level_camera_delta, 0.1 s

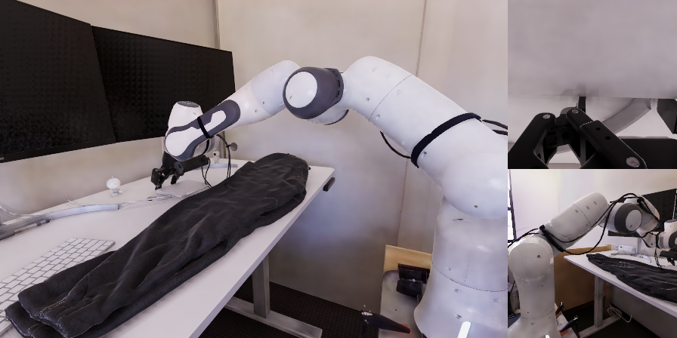R -347 289 895, -41 88 25, -50 1 -86, 70. Camera 297, -1 25 97, 100 4 0

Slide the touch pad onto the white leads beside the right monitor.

R528498485498500497501
